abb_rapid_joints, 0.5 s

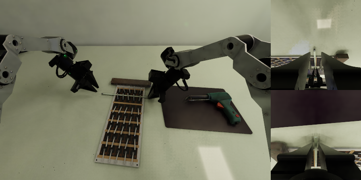R joints 18 134 93 -36 -28 -63, 430 -70 14, 5 50 -87, -99 10 0, 9. L joints 0 143 114 -64 35 96, 459 182 37, -6 -58 -81, 99 -10 0, 24. Camera 30 1 476, 69 -1 -72, 0 -100 1
T_ROB_R: MoveAbsJ [17.6,133.9,93.4,-35.7,-27.6,-63.1], vmax, fine, tool0;
T_ROB_R: g_MoveTo 9.2;
T_ROB_L: MoveAbsJ [-0.3,142.7,113.6,-64.2,35.5,95.9], vmax, fine, tool0;
T_ROB_L: g_MoveTo 23.6;

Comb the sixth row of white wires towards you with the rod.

T_ROB_R: MoveAbsJ [13.6,133.7,98.7,-44.0,-26.6,-67.6], vmax, fine, tool0;
T_ROB_R: g_MoveTo 25.3;
T_ROB_L: MoveAbsJ [-4.1,142.0,108.0,-56.7,36.1,91.0], vmax, fine, tool0;
T_ROB_L: g_MoveTo 24.6;
